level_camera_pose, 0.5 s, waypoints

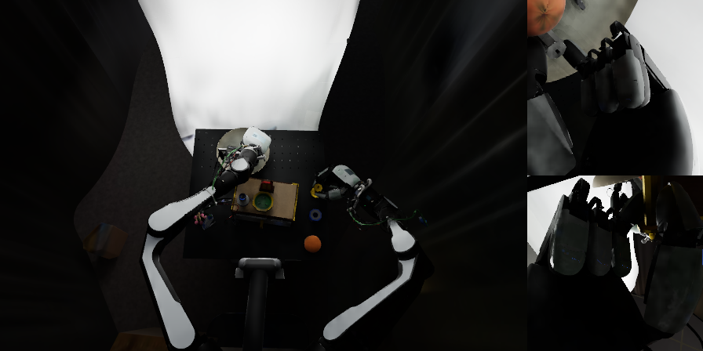R 195 1151 396, -97 12 -21, 21 0 -98, 12, tips 41 89 66, 43 55 74, 23 76 1, 39 72 -12, 53 71 -25. L -28 1154 527, 28 95 -10, 35 0 94, 18, tips 34 -94 74, 36 -54 81, 15 -76 10, 30 -76 -4, 44 -76 -15. Camera 1184, 1 93 37, 100 -1 0
R549788349403512479521500402012t500500500i500500500m500500500r500500500l500500500 L493788382528595490535500594018t500500500i500500500m500500500r500500500l500500500

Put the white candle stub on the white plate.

R548788349403512479521500402000 L493789382527596490535500594000t500499500i500501500
